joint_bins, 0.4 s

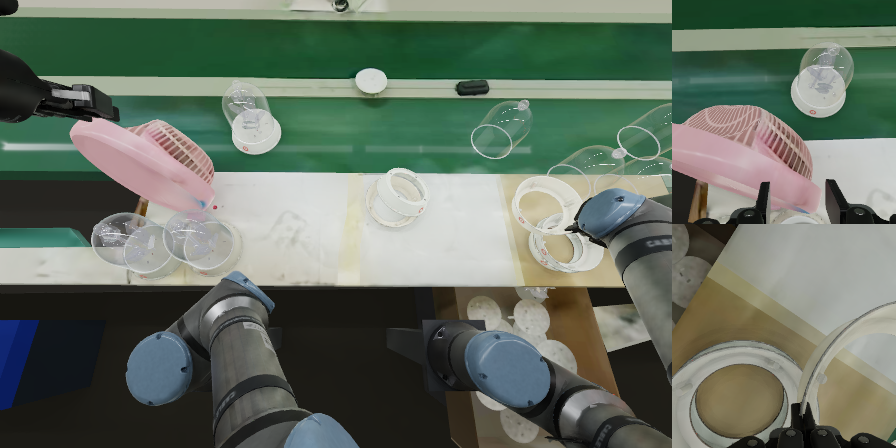R joints -119 -77 -134 -52 100 207, 283 -565 137, 20 8 -98, 81 55 21, 3. L joints -45 -53 -111 -86 69 42, 376 361 413, 48 -2 -88, -2 -100 1, 40. Camera 77 2 758, 33 -1 -94, 0 -100 1

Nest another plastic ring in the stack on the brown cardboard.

101 132 119 140 129 161 1 128 128 128 128 128 128 116
